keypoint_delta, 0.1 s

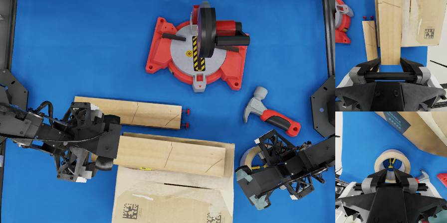R 259 737 35, 0 100 -1, -50 1 87, 20. L -142 649 70, 34 94 -4, -12 0 -99, 61. Camera 784, 1 97 23, 100 -1 0

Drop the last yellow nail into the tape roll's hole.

R500492501498500503502500495 L500500500500500493501501507
